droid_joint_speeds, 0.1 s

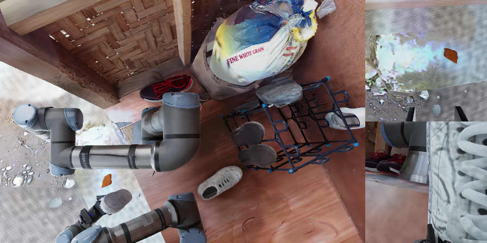R joints 81 -150 -84 -130 64 171, -308 95 -18, 96 29 6, 27 -94 18, 5. L joints 66 -72 -115 -80 105 160, -311 420 274, -15 -22 -96, -5 -97 23, 43. Camera 143 207 1368, 3 7 -100, 90 -43 0

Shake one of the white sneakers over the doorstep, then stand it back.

[0.01, 0.06, 0.02, -0.19, 0.00, 0.13, 1.00, 0.00, 0.00, 0.00, 0.00, 0.00, 0.00, 0.50]
